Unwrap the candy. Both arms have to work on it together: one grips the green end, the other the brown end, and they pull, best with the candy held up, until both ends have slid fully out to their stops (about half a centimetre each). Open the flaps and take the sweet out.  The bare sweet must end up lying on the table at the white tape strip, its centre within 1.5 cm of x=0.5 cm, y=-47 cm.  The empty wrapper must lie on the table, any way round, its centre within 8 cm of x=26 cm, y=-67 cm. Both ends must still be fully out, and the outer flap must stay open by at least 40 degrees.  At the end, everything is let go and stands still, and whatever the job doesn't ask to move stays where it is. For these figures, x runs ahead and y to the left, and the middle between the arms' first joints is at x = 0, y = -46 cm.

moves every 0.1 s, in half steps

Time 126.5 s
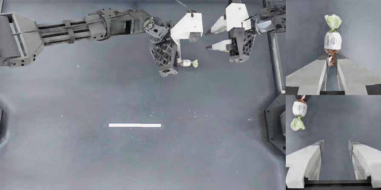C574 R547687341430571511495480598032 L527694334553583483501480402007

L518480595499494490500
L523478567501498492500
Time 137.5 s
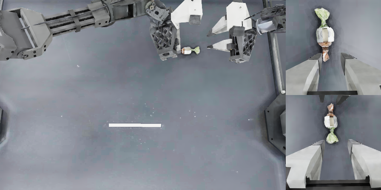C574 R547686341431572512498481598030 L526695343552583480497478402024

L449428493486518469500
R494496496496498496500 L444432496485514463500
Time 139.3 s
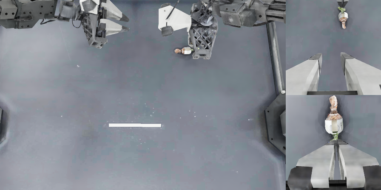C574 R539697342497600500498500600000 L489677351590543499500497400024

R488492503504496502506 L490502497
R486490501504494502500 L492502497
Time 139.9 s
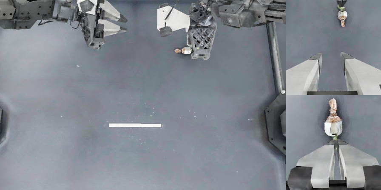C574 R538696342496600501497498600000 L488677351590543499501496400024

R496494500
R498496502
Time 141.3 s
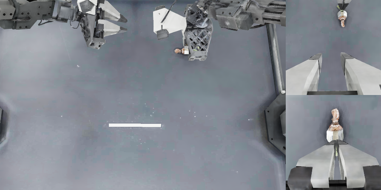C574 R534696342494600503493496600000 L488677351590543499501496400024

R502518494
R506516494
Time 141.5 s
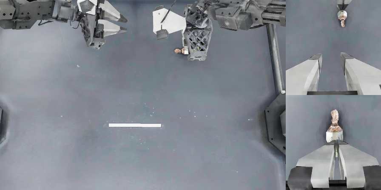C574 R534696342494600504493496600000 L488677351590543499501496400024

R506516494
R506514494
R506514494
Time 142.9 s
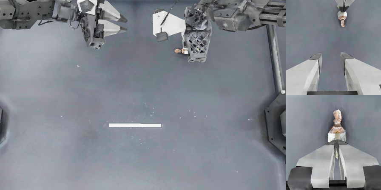C574 R535699341495600502493497600000 L488677351590543499501496400024

R502512500
R500508500
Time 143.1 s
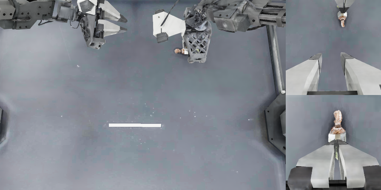C574 R535699341495600502493497600000 L488677351590543499501496400024

R500508500500500498522
R500506500500500498522
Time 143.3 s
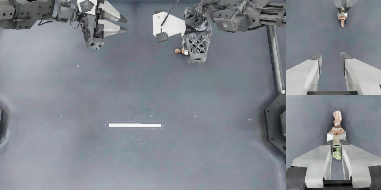C574 R535699341495600502493497600014 L488677351590543499501496400024

R502508498498500498514
R500506498
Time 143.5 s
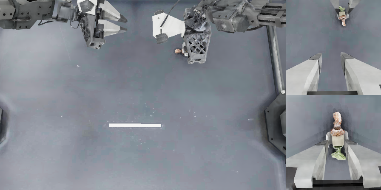C574 R535700340496600502492498600021 L488677351590543499501496400024

hold
hold
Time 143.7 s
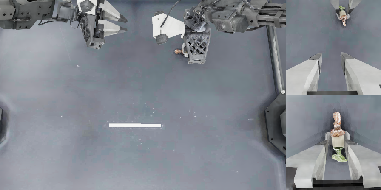C574 R535700340496600501492498600021 L488677351590543499501496400024

hold
R500500502
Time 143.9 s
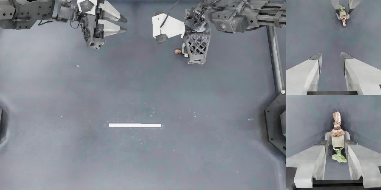C574 R535701340496600501492498600021 L488677351590543499501496400024

R498502504
R500504502
R500506502
R498504504
R500504502
R500504502
R500504502
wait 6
R500502502500502500495
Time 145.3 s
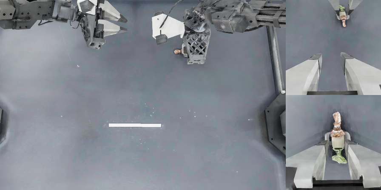C574 R535701340496600501492498600021 L488677351590543499501496400024

R502502502500502500495
R502502502500502500494
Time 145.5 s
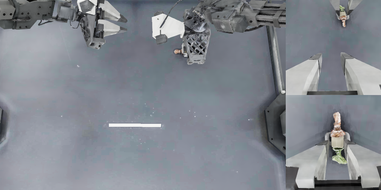C574 R535701341496600502492498600019 L488677351590543499501496400024

R502502502500502500494
R502502502500502500494
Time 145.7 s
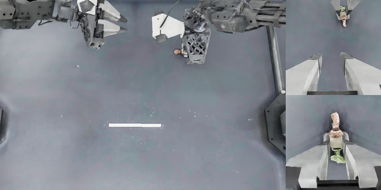C574 R535701341496600502492498600015 L488677351590543499501496400024

R502500500500502500495
R502500500500500500495
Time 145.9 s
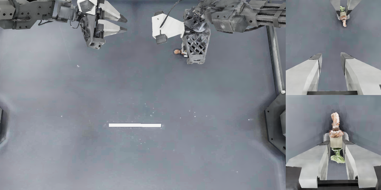C574 R535701341496600502492498600015 L488677351590543499501496400024

R502500500500500500495
R502488500500500500507
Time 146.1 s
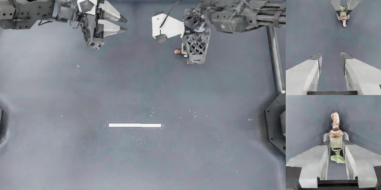C574 R535701341496600502492498600015 L488677351590543499501496400024

R502476500
R483448487500502500500
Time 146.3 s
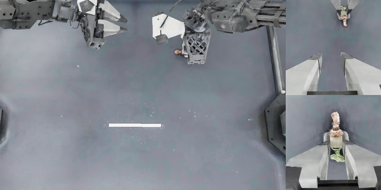C574 R535700340497600501493499600015 L488677351590543499501496400024

R460422477502504502500
R424422445504506506500
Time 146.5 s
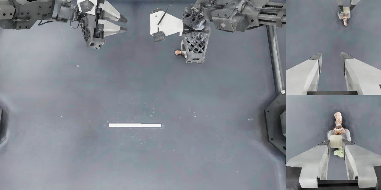C574 R532695338498600501496499600015 L488677351590543499501496400024

R402436420504506506500
R395452397504506506500
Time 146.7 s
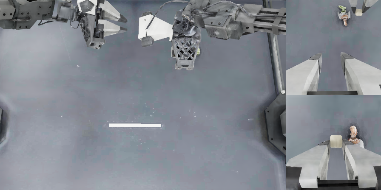C574 R524691331497600502499498600015 L488677351590543499501496400024

R398464391504506506500
R408480384502508504500
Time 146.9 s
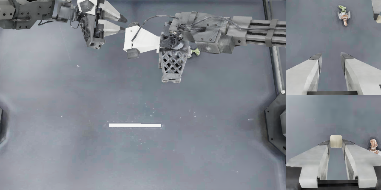C574 R516689321496600503503497600015 L488677351590543499501496400024

R416488381502508504500
R423498375502506504500
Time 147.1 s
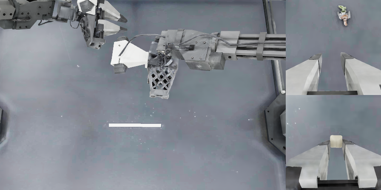C574 R509689311496600504506497600015 L488677351590543499501496400024

R429502372502506506500
R440514378500506506500
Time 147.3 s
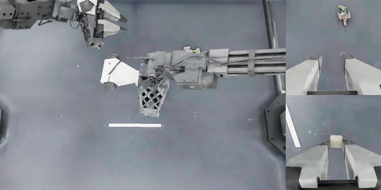C574 R504691300496600504509496600015 L488677351590543499501496400024

R448524383500506506500
R462536414500504506500
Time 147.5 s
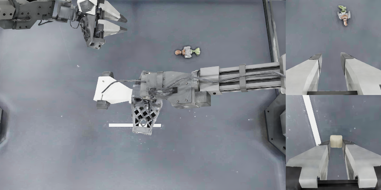C574 R501694290495600504511496599015 L488677351590543499501496400024

R474544440500500506500
R482536471
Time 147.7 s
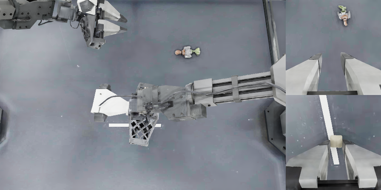C574 R499698285494600504512497599015 L488677351590543499501496400024

R489526489
R496512496
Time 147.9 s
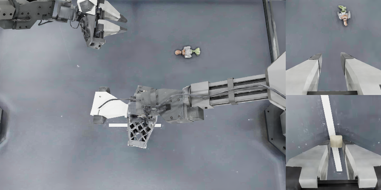C574 R498701285493600504512497599015 L488677351590543499501496400024

R498502496
R500496496
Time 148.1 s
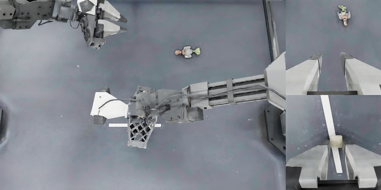C574 R498701285493600504512497599015 L488677351590543499501496400024

R500496498
R498494496
R498494496
R498494496
R498496496
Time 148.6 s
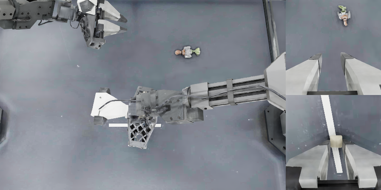C574 R498702285493600504512497599015 L488677351590543499501496400024

R498494496
R498496498
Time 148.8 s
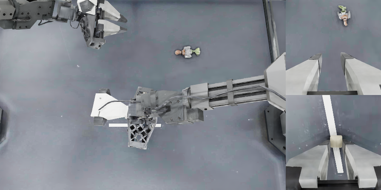C574 R498702284493600504512497599015 L488677351590543499501496400024

R498494500
R500496500
hold
R498494500
R498496500
R498496500
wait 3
R500502502
R498506500
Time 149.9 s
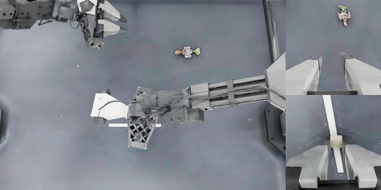C574 R498701284493600504512497599015 L488677351590543499501496400024

R498506500
R502510500
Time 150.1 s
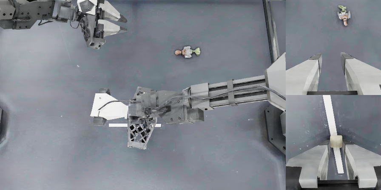C574 R498701284492600504512497599015 L488677351590543499501496400024

R502510500
R502510500
